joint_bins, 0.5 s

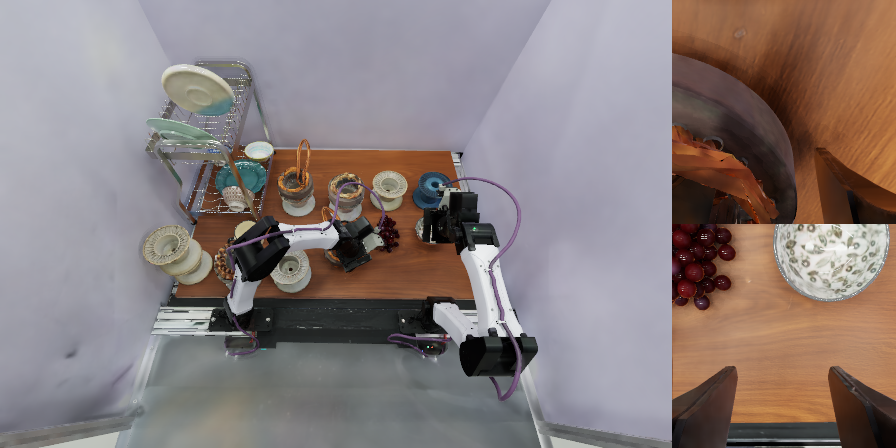R joints 0 54 56 -54 0 0, 231 -304 200, 60 1 -80, 0 -100 0, 58. L joints -58 115 76 -33 4 9, 208 -43 22, 11 -30 -95, -92 -38 1, 57. Camera -182 5 961, 50 0 -86, 1 -100 1

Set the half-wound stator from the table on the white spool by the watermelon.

128 128 128 128 128 128 173 128 128 128 128 128 128 172
